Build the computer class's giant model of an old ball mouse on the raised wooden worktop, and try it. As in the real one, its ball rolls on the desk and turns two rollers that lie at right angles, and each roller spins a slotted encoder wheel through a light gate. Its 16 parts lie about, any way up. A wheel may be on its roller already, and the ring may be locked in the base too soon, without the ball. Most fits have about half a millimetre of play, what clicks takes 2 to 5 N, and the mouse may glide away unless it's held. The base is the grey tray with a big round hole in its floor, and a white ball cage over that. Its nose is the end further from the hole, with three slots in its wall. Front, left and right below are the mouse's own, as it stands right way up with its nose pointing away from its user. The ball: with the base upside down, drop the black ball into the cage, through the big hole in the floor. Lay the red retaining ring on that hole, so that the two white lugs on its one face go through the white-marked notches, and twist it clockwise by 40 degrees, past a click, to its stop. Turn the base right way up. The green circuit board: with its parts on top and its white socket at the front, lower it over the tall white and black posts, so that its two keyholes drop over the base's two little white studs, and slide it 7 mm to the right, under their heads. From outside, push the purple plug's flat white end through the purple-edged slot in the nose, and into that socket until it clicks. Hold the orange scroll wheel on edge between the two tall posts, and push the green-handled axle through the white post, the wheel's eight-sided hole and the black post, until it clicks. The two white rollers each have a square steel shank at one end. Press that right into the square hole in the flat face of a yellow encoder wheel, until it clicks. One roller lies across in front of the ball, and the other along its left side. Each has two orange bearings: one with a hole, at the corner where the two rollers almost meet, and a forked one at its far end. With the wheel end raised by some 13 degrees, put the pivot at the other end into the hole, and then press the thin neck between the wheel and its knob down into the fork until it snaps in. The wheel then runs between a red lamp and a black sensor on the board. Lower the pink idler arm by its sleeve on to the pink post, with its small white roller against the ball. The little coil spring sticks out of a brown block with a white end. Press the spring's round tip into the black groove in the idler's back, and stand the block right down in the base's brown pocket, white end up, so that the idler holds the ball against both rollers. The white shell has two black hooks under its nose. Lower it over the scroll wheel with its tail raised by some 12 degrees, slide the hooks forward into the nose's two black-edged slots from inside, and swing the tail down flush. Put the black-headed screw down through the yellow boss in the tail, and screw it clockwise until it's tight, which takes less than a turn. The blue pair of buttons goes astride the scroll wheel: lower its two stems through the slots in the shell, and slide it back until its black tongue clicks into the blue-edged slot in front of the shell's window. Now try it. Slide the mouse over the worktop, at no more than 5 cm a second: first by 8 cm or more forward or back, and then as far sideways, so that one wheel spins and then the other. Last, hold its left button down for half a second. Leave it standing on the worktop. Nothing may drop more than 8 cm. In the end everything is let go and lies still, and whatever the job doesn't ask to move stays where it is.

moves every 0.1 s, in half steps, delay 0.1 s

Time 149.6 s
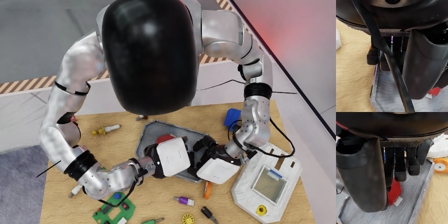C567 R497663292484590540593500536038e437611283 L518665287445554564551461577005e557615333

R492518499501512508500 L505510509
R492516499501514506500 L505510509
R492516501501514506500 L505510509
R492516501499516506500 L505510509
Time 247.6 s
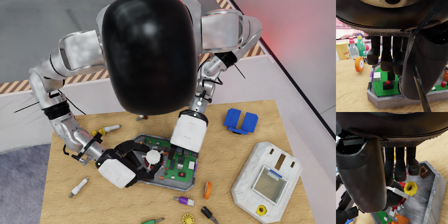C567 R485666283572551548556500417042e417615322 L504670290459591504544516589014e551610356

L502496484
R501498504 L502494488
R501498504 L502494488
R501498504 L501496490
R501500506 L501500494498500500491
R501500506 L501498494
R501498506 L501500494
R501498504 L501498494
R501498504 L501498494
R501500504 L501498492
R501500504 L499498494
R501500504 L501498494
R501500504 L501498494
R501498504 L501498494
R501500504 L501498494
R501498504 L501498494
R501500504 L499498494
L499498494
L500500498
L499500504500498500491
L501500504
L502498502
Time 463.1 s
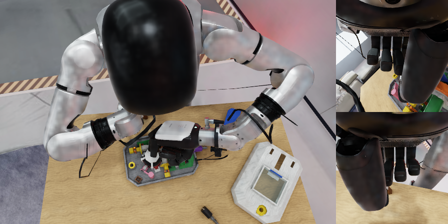C567 R471671321505596472478529593032e443609279 L492657282486597478585500447055e565597313

R508512501 L500500500500500500505
R506512501 L500500500500500500505
R506514501 L500500500500500500505
R506516501e508500497 L500500500500500500505
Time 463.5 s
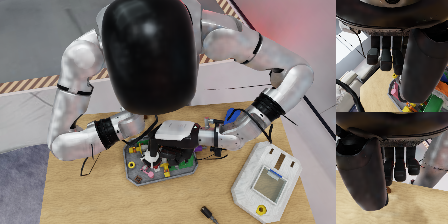C567 R472673322505596472478528593032e444611279 L492657282486597478585500447055e565597313

R504510501e507496495 L500500500500500500505
R502506500 L500500500500500500505
L500500500500500500505
L500500500500500500505
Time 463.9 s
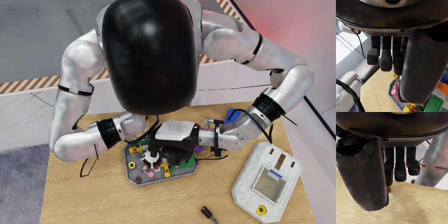C567 R473675322504596472478528593032e445611279 L492657282486597478585500447055e565597313

R502500500500500500470 L500500500500500500505
R502498500500500500470 L500500500500500500505
R502498500500500500495 L500500500500500500505
R502498500502500500495 L500500500500500500505
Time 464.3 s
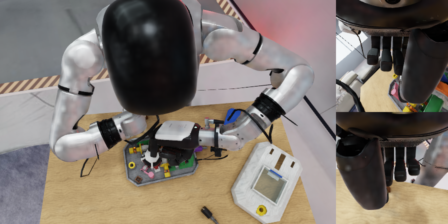C567 R473675322504596472478528593011e445611279 L492657282486597478585500447055e565597313

R502500500500500498495 L500500500500500500505
L500500500500500500505
L500500500500500500505
L500500500500500500505
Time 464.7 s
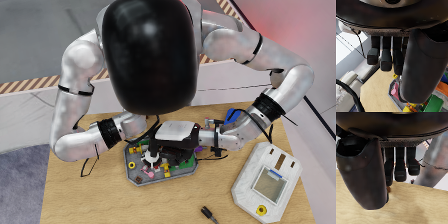C567 R473675322505596472478528593011e445611279 L492657282486597478585500447055e565597313

L500500500500500500505
R496488497 L500500500500500500505
R490478497 L500500500500500500505
R481468493 L500500500500500500505
R473468494 L500500500500500500505
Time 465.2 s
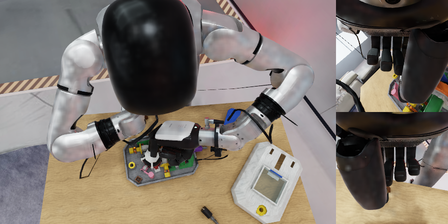C567 R473672321506596472478529593011e444609279 L492657282486597478585500447056e565597313

R467468489 L500500500500500500505
R465468491 L500500500500500500505
R477478495 L500500500500500500505
R490488501 L500500500500500500505
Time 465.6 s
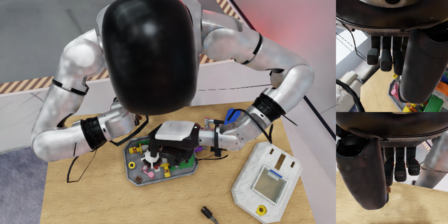C567 R467667319505596472479529593011e438604278 L492657282486597478585500447056e565597313

R498496502 L500500500500500500505
L500500500500500500505
L500500500500500500505
L500500500500500500505
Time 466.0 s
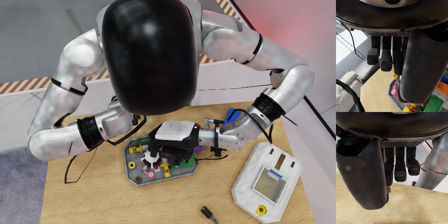C567 R467667319506596472478529593011e437603278 L492657282486597478585500447056e565597313

L500500500500500500505
R489496490503516506495 L500500500500500500505
R483494477505530511495 L500500500500500500505
R480492469504542513495 L500500500500500500505
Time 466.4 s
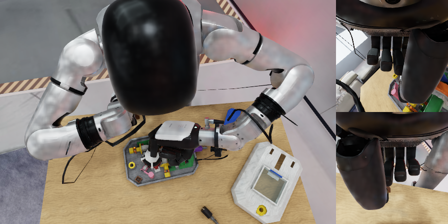C567 R465666318502596473482527595011e436602279 L492657282486597478585500447056e565597313

R485490466503544510495 L500500500500500500505
R485492464503544510495 L500500500500500500505
R485490464505544511495 L500500500500500500505
R485490466505544511495 L500500500500500500505
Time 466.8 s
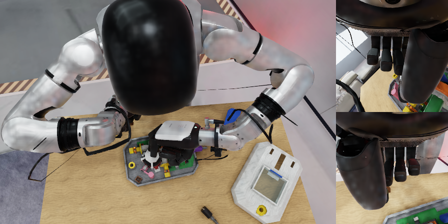C567 R461664313488596477505524597011e427597282 L492657282486597478585500447056e565597313

R483490463503546510495 L500500500500500500505
R483490465505546511495 L500500500500500500505
R483490463505546511495 L500500500500500500505e499492492
R483490461503546510495 L500500500500500500505e499490492
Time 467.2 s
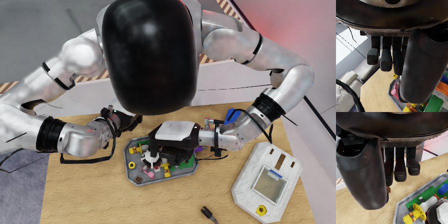C567 R458663307476596484529523593011e422592286 L492657282486597478585500447056e565597312

R481490463503546510495 L500502502500500500505
R479488463505546511495 L500502502502500500505
R479488463504546513495 L500500498500500500505
R481488461502546512495 L500500498500500500505
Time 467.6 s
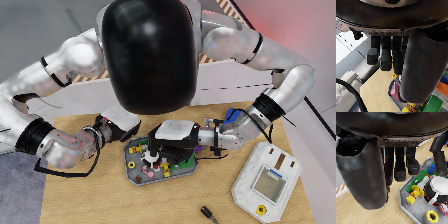C567 R454661302466594495551523583011e419589289 L492657282486597479585500447056e565596312

R483490461503546510495 L498500500500500500505
R483492459503548510495 L498498498500500500505
R488494458503548510495 L498498498500500500505
R494494457503548508495 L500500500500500500505
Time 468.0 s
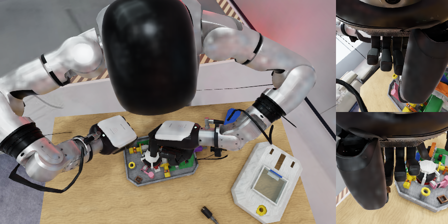C567 R452659296461592507569525568011e418587290 L492657282486597479585500447056e565596311

R500494456501548506495 L502502500500500500505
R504496454499548506495 L483510506500500500505
R511498451497550504495 L466518511500502500505
R519498448497550504495 L457524516
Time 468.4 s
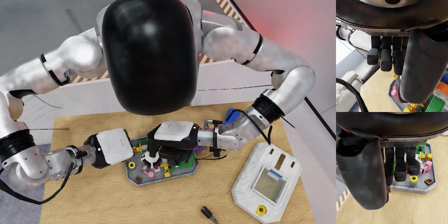C567 R452659290460590519583527548011e418587290 L490658282486597479585501447056e564597311

R524500445496552501495 L463528517
R530500444494552499495 L478528513e486516486
R534502442494552499495 L491530507e490510488
R535502440494550499495 L501532504
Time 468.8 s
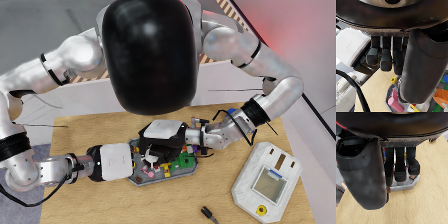C567 R456659283466589530593528523011e418587290 L484662285486597479584501446056e561602309

R535502440494550501495 L501530504
R535502440494550499495 L500518502
R537502440494550499495 L499508504
R535502440494550499495 L499502504500502500488
